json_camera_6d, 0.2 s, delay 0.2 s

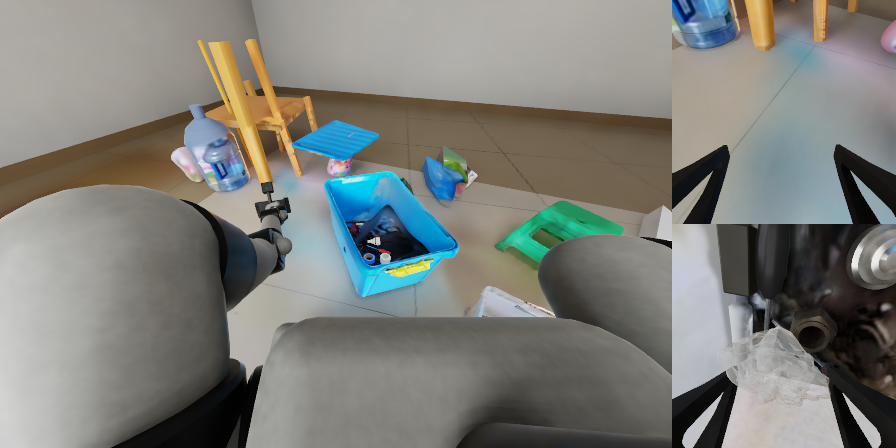R 618 479 507, -2 82 57, 51 -48 72, 75. L -279 -86 851, -23 -28 93, 96 -20 18, 89. Base. Camera 751, -1 -70 -71
{"right": {"position": [0.618, 0.479, 0.507], "rotation": [-0.861, -0.306, 0.406, 0.508, -0.480, 0.716], "gripper": 0.075}, "left": {"position": [-0.279, -0.086, 0.851], "rotation": [-0.134, -0.939, -0.317, 0.963, -0.198, 0.182], "gripper": 0.089}, "base": [0.000, 0.000, 0.000]}

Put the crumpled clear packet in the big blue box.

{"right": {"position": [0.619, 0.478, 0.507], "rotation": [-0.861, -0.305, 0.407, 0.508, -0.480, 0.715], "gripper": 0.034}, "left": {"position": [-0.279, -0.086, 0.851], "rotation": [-0.134, -0.939, -0.317, 0.963, -0.198, 0.182], "gripper": 0.089}, "base": [0.000, 0.000, 0.000]}
